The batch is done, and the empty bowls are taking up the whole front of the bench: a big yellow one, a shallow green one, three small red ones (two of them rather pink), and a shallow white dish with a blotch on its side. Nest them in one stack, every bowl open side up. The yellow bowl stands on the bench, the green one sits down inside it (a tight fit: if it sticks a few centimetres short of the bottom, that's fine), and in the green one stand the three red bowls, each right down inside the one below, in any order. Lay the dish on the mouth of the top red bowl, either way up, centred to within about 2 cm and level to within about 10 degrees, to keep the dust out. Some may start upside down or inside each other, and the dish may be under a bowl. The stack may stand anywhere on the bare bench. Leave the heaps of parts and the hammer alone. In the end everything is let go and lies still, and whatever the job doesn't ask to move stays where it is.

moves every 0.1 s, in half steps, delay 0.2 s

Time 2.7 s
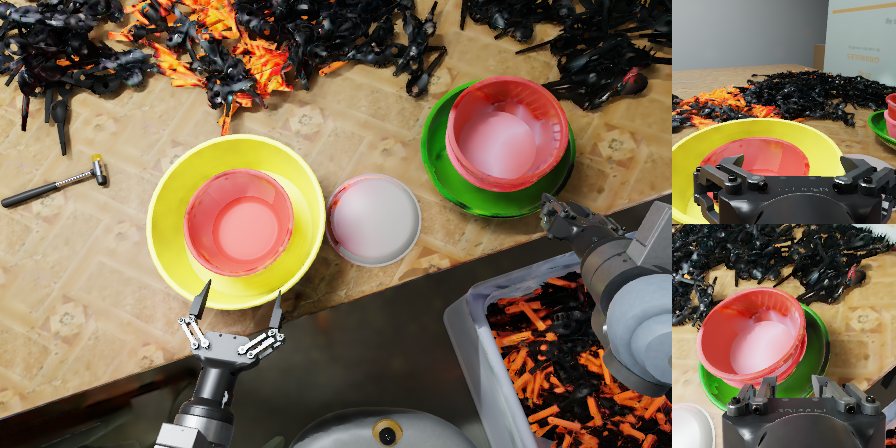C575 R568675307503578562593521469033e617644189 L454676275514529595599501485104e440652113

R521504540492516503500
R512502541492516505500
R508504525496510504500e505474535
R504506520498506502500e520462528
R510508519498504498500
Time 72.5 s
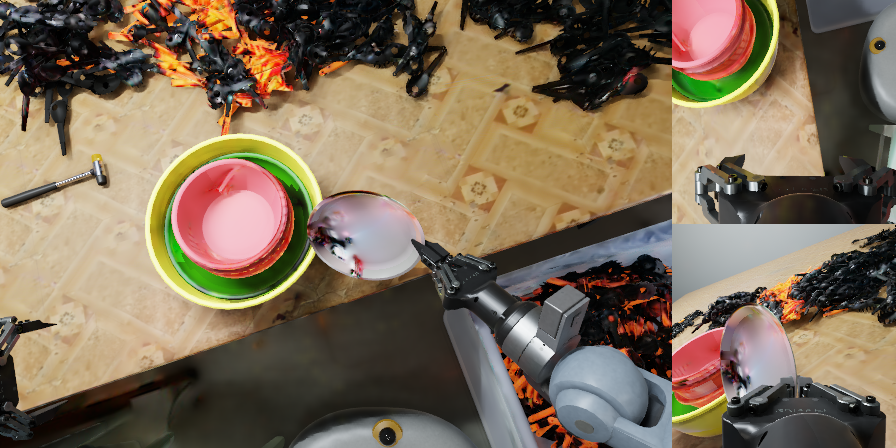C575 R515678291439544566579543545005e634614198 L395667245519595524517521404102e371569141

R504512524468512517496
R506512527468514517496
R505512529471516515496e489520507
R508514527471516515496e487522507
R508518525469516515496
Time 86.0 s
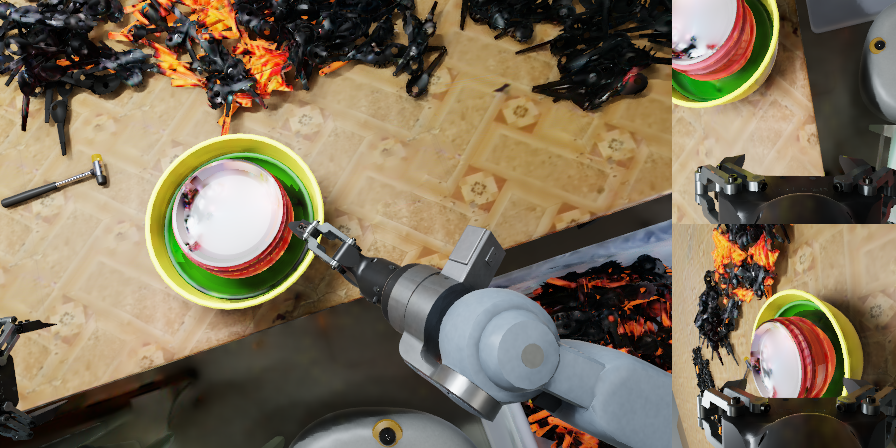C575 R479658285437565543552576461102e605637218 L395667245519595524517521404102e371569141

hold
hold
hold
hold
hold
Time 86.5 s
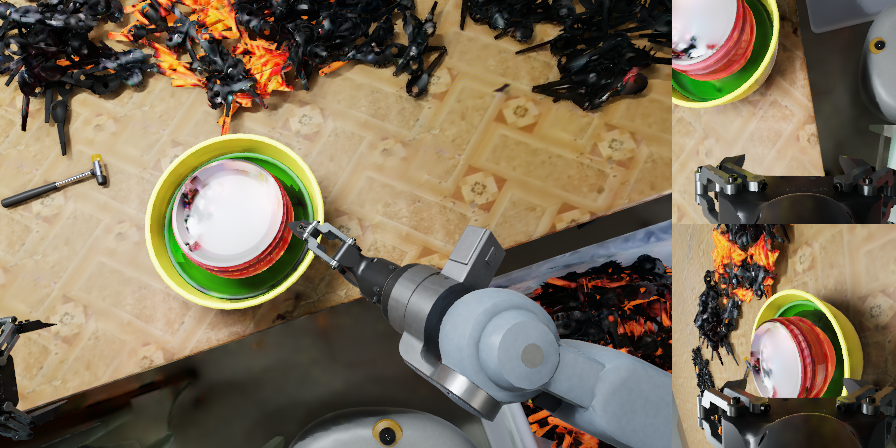C575 R479658285437565543552576461102e605637218 L395667245519595524517521404102e371569141

done
